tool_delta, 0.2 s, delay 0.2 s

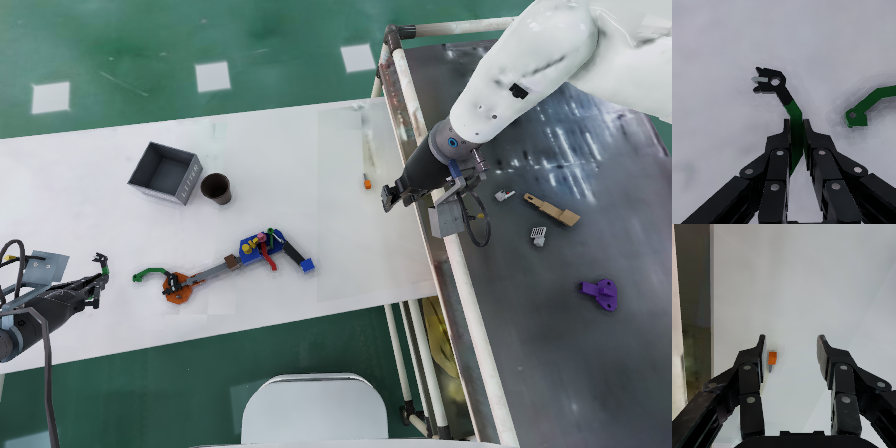R 160 627 256, -10 99 2, -94 -9 -33, 41. L -482 756 114, -1 86 51, 99 8 -13, 10. Camera 809, 5 95 32, 100 -5 0

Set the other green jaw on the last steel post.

R500500500500500500501 L473599467476502531490
